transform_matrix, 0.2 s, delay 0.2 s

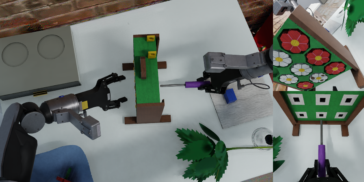R 395 -249 64, 15 60 -78, 97 -23 1, 17. L 444 -24 60, 14 -92 -36, -69 17 -70, 60. Camera 157 14 980, 28 -8 -96, -28 -96 0
right matrix: 0.178 0.972 0.151 0.395 0.764 -0.234 0.601 -0.249 0.620 0.008 -0.785 0.064; gripper: 0.017
left matrix: -0.708 -0.691 0.144 0.444 -0.350 0.166 -0.922 -0.024 0.613 -0.704 -0.359 0.060; gripper: 0.060

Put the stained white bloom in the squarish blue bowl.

right matrix: 0.180 0.972 0.151 0.395 0.763 -0.235 0.602 -0.248 0.620 0.007 -0.784 0.064; gripper: 0.000
left matrix: -0.710 -0.689 0.145 0.445 -0.346 0.163 -0.924 -0.028 0.613 -0.706 -0.355 0.062
